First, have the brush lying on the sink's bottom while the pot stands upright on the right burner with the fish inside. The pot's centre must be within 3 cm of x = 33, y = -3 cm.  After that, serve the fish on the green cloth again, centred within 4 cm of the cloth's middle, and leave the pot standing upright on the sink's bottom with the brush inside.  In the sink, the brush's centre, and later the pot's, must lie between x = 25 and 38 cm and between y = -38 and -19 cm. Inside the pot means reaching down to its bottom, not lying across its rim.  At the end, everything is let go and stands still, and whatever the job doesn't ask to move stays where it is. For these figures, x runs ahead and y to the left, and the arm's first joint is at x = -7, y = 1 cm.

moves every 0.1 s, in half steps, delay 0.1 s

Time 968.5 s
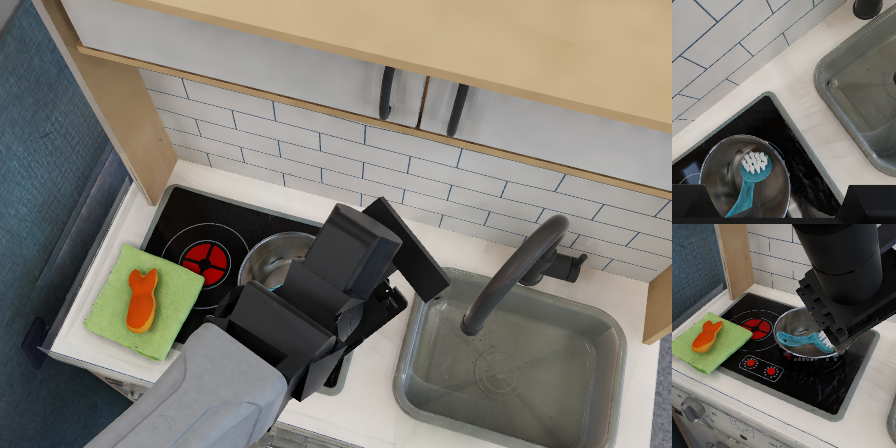C564 R494669307522585547561526425035

R499506496
R499504496
R498504498
R498504498
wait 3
R503522505
R507538507
R506540509
R508546512
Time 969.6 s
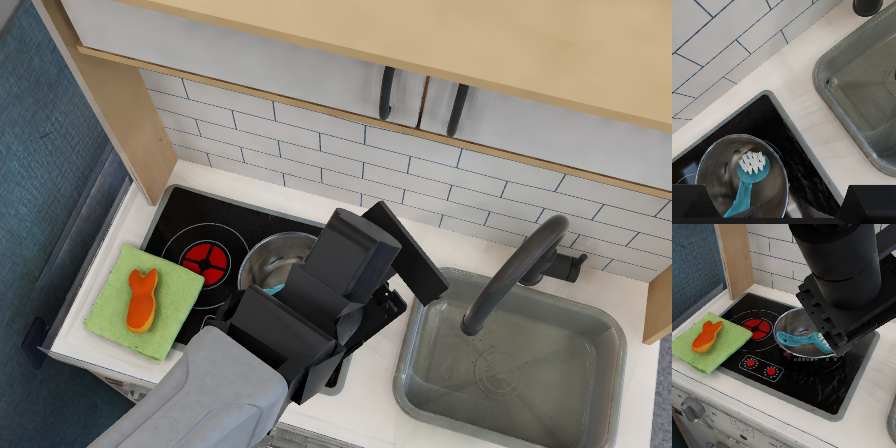C564 R494671307522585547561526425035

R507544514
R507542516
R505538515
R503530513
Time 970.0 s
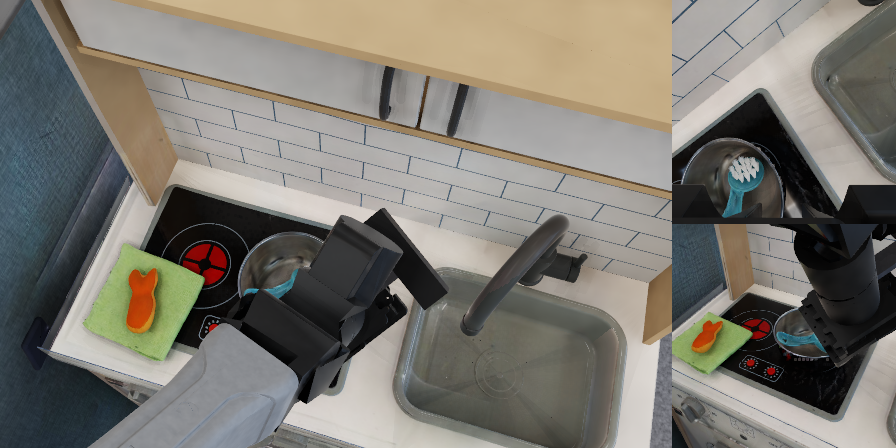C564 R494675307522586547561526425035

R504528511
R504528511
R502532511
R500534508
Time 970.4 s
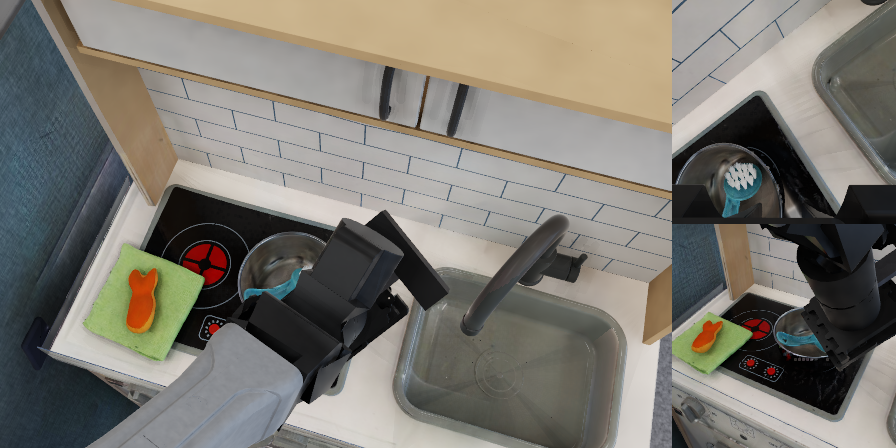C564 R495678309522585547561526425035

R501528506
R499522506
R501516506
R499516506
